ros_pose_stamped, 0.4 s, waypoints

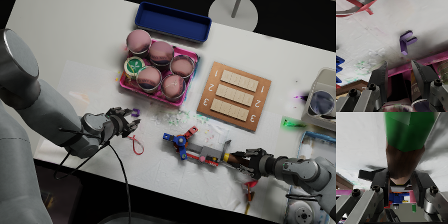R 335 -112 17, 4 71 -71, -100 5 0, 28. L 380 211 66, 47 -29 -84, 55 84 2, 31. Camera 142 42 1317, 22 6 -97, 26 -97 0
right_pose: {position: {x: 0.3345, y: -0.1121, z: 0.0171}, orientation: {x: -0.636, y: 0.670, z: 0.263, w: 0.279}}
right_gripper: {position: 0.0277}
left_pose: {position: {x: 0.3797, y: 0.2106, z: 0.0656}, orientation: {x: 0.276, y: 0.918, z: -0.075, w: 0.276}}
left_gripper: {position: 0.0309}

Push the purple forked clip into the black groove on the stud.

right_pose: {position: {x: 0.3345, y: -0.1121, z: 0.0171}, orientation: {x: -0.636, y: 0.670, z: 0.262, w: 0.279}}
right_gripper: {position: 0.0000}
left_pose: {position: {x: 0.3954, y: 0.2297, z: 0.0675}, orientation: {x: 0.537, y: 0.799, z: -0.122, w: 0.240}}
left_gripper: {position: 0.0318}
